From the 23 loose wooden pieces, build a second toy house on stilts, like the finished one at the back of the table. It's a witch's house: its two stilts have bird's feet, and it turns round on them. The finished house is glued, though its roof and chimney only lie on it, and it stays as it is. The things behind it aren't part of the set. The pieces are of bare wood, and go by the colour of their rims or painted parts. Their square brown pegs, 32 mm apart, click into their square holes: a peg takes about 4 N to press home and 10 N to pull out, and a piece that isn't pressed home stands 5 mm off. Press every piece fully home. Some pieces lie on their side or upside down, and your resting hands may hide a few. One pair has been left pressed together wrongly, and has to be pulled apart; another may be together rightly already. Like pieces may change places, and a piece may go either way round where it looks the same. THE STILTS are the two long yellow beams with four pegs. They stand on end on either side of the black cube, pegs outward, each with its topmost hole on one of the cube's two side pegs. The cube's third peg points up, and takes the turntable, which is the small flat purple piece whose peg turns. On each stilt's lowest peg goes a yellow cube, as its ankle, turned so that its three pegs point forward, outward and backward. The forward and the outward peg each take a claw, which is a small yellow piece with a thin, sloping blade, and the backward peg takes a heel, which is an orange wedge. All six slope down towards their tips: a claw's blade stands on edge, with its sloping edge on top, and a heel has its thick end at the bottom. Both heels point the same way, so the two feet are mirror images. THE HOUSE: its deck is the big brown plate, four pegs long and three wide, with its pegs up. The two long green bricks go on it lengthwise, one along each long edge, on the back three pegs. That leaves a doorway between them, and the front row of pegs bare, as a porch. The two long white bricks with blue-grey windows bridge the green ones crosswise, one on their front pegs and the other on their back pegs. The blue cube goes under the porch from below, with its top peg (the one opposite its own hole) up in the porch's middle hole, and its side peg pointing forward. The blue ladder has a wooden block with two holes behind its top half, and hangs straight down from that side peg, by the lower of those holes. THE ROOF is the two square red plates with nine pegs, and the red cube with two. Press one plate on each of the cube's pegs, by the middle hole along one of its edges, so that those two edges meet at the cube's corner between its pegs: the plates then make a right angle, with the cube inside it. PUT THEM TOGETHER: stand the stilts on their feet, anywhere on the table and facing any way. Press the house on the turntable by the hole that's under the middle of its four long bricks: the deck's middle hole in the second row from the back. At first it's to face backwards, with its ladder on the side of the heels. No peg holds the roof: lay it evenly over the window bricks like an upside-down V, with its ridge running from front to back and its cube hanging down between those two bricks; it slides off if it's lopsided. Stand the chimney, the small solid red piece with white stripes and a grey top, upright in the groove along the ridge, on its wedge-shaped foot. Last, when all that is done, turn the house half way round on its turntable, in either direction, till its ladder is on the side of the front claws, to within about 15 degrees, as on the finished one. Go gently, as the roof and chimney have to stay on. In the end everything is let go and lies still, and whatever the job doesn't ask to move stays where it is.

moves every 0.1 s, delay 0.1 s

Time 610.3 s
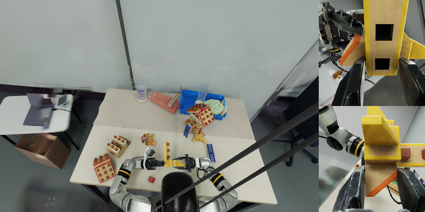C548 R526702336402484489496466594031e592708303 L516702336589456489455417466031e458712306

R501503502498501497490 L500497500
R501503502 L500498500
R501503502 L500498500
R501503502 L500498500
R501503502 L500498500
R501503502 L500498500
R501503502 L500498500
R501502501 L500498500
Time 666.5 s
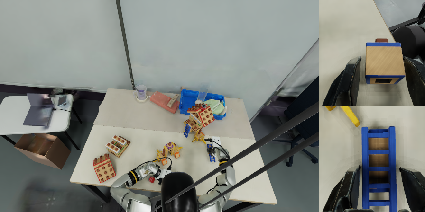C548 R595750380499587549600502498036e589697316 L530745321579550466461498408036e459711309

R500500500500500499470 L501500499501501500470
R501501499500500500470 L501500499501501500470
R501501499500500500470 L501500499500500500470
hold
hold
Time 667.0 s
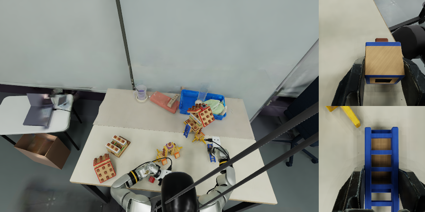C548 R595750380500587549600501498031e589697316 L530745321579550466461499408031e460711309

hold
hold
R499489499 L500489500
R498478498500500501490 L500479500500500499490
R489473493502495507490 L499471503496497493490
R479472491506490513490 L499470506492493486490
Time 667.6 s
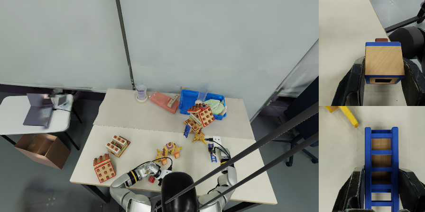C548 R596746379500587549600500499031e591696314 L530742321579550465461498408031e459710309

R473473489508488517490 L498471508489491483490
R467473489509487519490 L497471510489490482490
R467473489510487520490 L496471512489490483490
R467473489510487520490 L495471512489490482490
R468471490511488520490 L495471512489490482490
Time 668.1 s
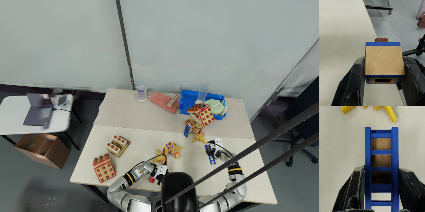C548 R586737372472580554596523516031e598695305 L530732322592525470471490405031e456711304

R469469490511489520490 L494472512489489483490
R470468490512490520490 L494472512489489483490
R471467490512491521490 L494471513489490483490
R472469488512492521490 L494471512489490482490
R473468488512492521490 L494471512489490482490
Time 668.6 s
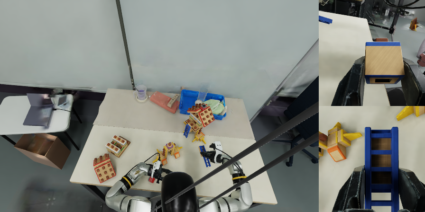C548 R573728365444561556583545533031e601696296 L528721326598498481481479404031e455712299

R472466489512492521490 L494471511489490482490
R472466489512493521490 L494470511490490482490
R472468487512494521490 L494470511489490482490
R473469485512494521490 L493471511489490482490
R473468485512494522490 L493471510489490482490
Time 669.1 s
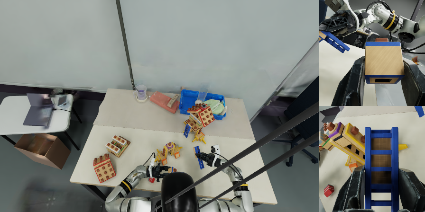C548 R561718358424534555562561549031e601700289 L526711329596472498488466407031e455715294

R475467485512495521490 L493472510489490482490
R475469484512496521490 L493472510489490482490
R474469483512496521490 L493472510489490483490
R474470483512496521490 L492472510489490483490
R474470482512496521490 L492472509489490483490
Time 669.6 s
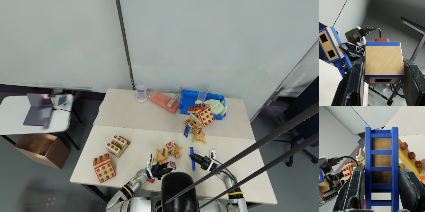C548 R549707351415500552538568563031e597709283 L524700333585450519491452413031e457718289

R474472481511497521490 L492473509489490482490
R473473480511497520490 L492474508489490483490
R477478484509498516490 L493479507491492486490
R482485489507499511490 L494483505494494489490
R487491492504499508490 L496488504495496492490
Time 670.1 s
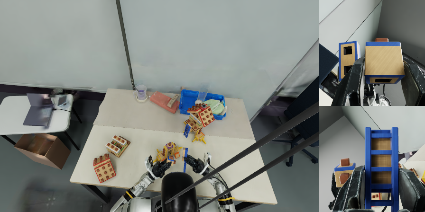C548 R539695344417468546517564575031e589718280 L522690337568437538490441420031e461721285

R489493493503499507490 L496491503496497494490
R491495494502499505490 L497493501496497495490
R491497496501500503490 L498496500498498497490
R491499498 L499497500
R491499499
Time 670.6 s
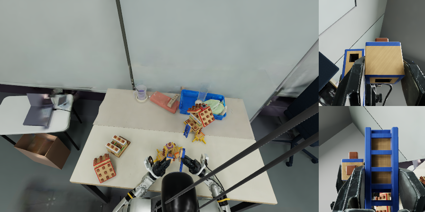C548 R534693343419461545512562577031e585721280 L521687338561434544489438422031e463723284

R491499499
R494498499
R496498499
R498499498
R498499498
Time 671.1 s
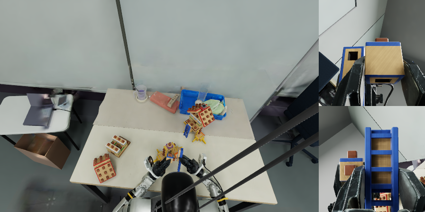C548 R532693343420461545513562577031e584722280 L521687338561434544490438422031e463723284

R498499498
R499499498
R499499498
hold
hold
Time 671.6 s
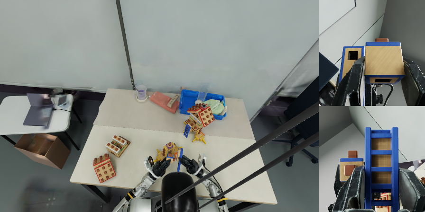C548 R532693343420460545512562577031e583722280 L521687338561434544489438422031e463723284

hold
hold
R499494494501500502490
R497488489502500503490
R496485486502500503490
R496485487
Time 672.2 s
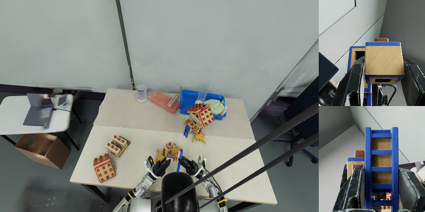C548 R531691340420458544511562578031e583722279 L521687338561434544489438422031e463723284

R497487490
R497489492
R498494496
R499498499
hold
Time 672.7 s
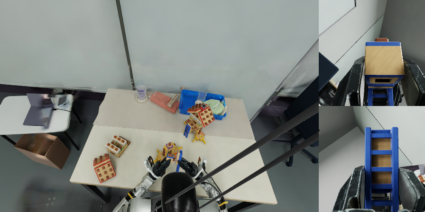C548 R529686336421457543510561579031e583722277 L521687338561434544489438422031e463723284

hold
hold
R500501500499502500490
hold
hold
R499501500
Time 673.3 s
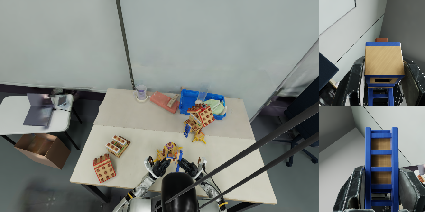C548 R529686336422457545511562578031e582722276 L521687338561434544489438422031e463723284

R498501500
R498501500
R497500500
R497500501
R496499501
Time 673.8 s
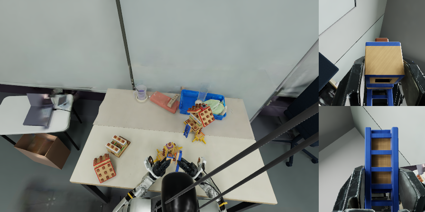C548 R529686337422457545511562578031e582723276 L521687338561434544489438422031e463723284

R496499501
R496500500
R497500500
R498500500
hold
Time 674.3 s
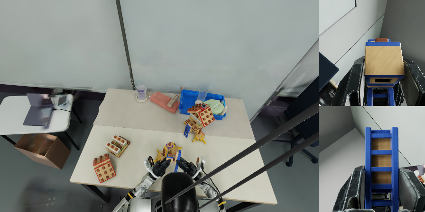C548 R528686337422457545511562578031e581723277 L521687338561434544489438422031e463723284

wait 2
L500500499
L501501499
R499500499500499500490 L501501498
R498500499 L502501498500501500490
R498500499500498499490 L502500498
R498500500 L502500498
R497500500 L502500498
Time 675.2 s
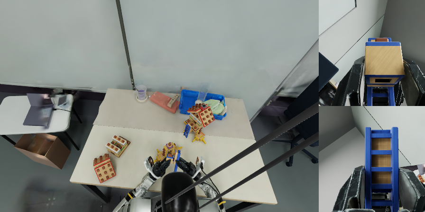C548 R527686337421457544511561578031e581723278 L521687338561434544489438422031e463723283

R497501500 L503501498
R496501500 L503501498
R496501500 L503501498
R496501500 L504501498500502501490
R496501499 L504502498
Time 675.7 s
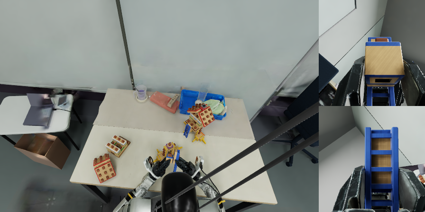C548 R526686337421457544511561578031e581723278 L520687338560433544489438422031e463723283

R496501499500498499490 L504502497500503502490
R497501499 L504501498
R496501498 L504502497
R496501498499498498490 L505503497499503502490
R496501498499497498490 L505503497499503502490
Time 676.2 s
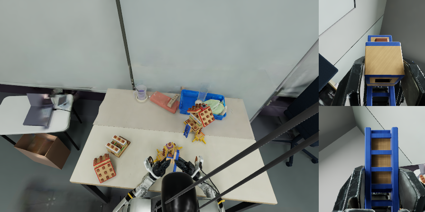C548 R526686337421457544510561578031e581724279 L521687338560433544489439422031e463723283

R496501498499497498490 L506503496499503502490
R495502498499497498490 L507504496499504502490
R495503498499497498490 L508504496499504502490
R495503497499497498490 L509505495499505503490
R494503497499497498490 L509505495499505503490
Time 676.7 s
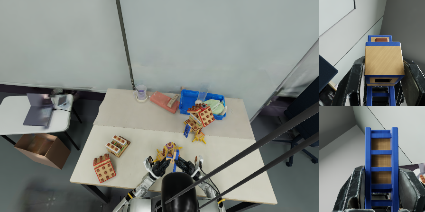C548 R525685337420458543510561579031e581723280 L520686338560433544489439422031e463723283

R497503499499499499490 L507505496499504502490
R500500500500500500490 L500500500500500500490
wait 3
R499501499 L502501499
R500501500499501500490 L500500500500500500490
R501501501499503500490 L498500502500499500490
R502501501499503500490 L497499502
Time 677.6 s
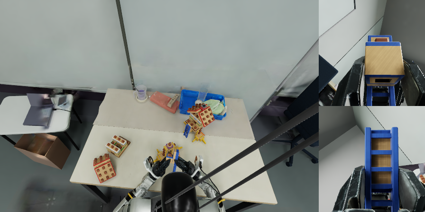C548 R525685337421458544510561578031e581723280 L520686338559433544489439422031e463723283

R502501501 L496499503500498500490
R502501501 L496499503
R501501501 L496499503
R501500501 L497500503
R501501502 L497500503
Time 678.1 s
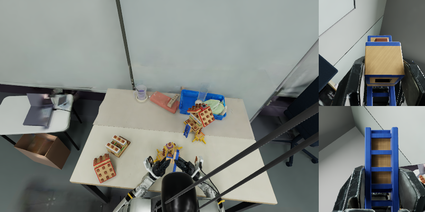C548 R525685337421458545511562578031e580724279 L520686338560433544489439422031e463723283

R501501501 L497500502
R501500501 L497500502
R501500501 L497499502
L498499502
L498499501
L498499501
L498499501
L498499501
L498499501
R500500500 L500499500501500499519
R499500499 L501500499500500500519
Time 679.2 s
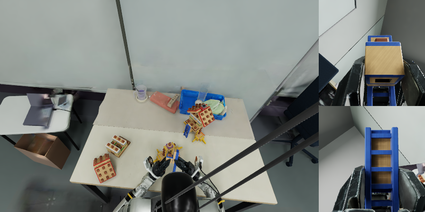C548 R525685337421458545512562578031e580724279 L520686338560433544489438422032e462722283

L495509494500501500515
R497501497 L492519486499504501500
R497501497 L480518493499501506507
R497501498 L470511503499497510507
R497500498 L476504506500497508500
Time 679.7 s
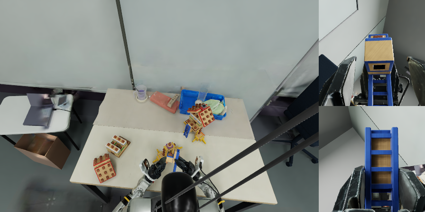C548 R526685338422458547514562578031e580724278 L513691336560435546494439421052e459720279

R498500498 L477497511499496508500
L475493517498494510500
L477493517498493511500
L476491519497492510500
L474491521497490511500
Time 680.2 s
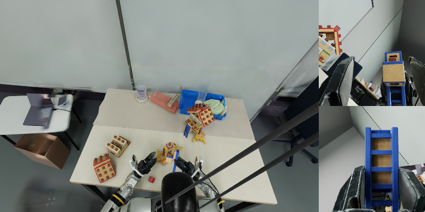C548 R525686337422458546513562578031e580724278 L502689343564445554512439422054e450711278

L477493519497492510500
L476492520496490509500e494490499
L472492523495488510500e495491498
L475493519496489509500
L475493520495488509500
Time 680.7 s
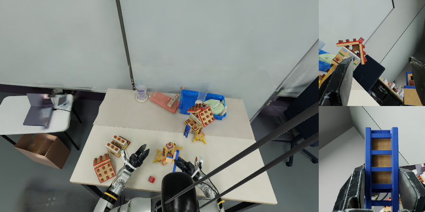C548 R525686337422458546513562578031e580724278 L490684351561456566534439428054e446704278

L471492523494486509500
L476494519495489507500e499498503
L474494520495488507500e500502504
L471493523493485508500
L478495518494488508500
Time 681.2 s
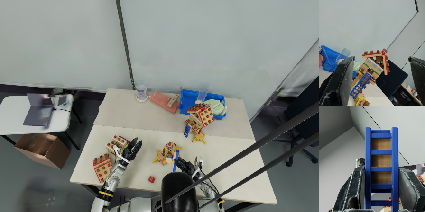C548 R525685337422458546513562578031e580724279 L479681360551466579552439441054e444702279

L476494519493487506500
L472492521492485506500e499499511
L477493517494489505500e501504511
L475494517493488505500
L471496521490484507500
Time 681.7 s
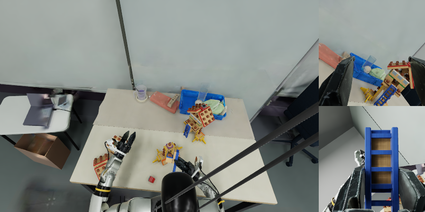C548 R525685337422458546513562578031e580724279 L470677367537477590567439457054e443699283

L466493524488481508500
L465493524488481506500
Re505497501 L465500524487481506500
Re505497501 L465508524486481505500
L469521521484481505500e505501520
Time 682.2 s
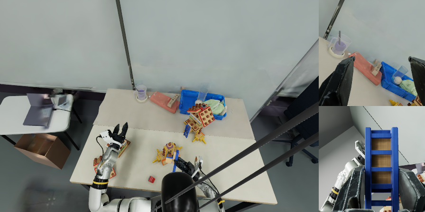C548 R525686337421459545513562578031e581724279 L456673377512492599581442486054e443695291

L472528518485481505500e507509521
L480537512484481506500
L484539507484481508500
L492539503485482507500
L496536501486483507500e512517514
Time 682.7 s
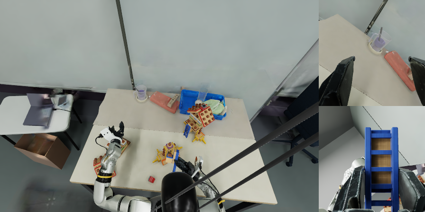C548 R525685337422458546512561578031e581723279 L448685383484514598582447521054e445698298

L497535500486483507500e514517516
L497534499485483507500
L496534499484483508500
L497534499484483508500
L496536499483483508500
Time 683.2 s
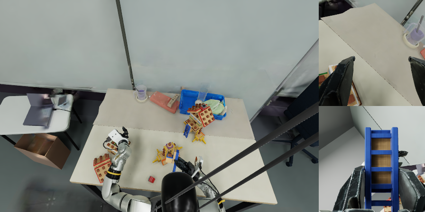C548 R525685337421458546512561578031e581723279 L447701383459532585576460551054e451704304

L496536498483483508500
L496534499484483508500
L496532499484484508500
L495520499489490507500
L495517498490491507500
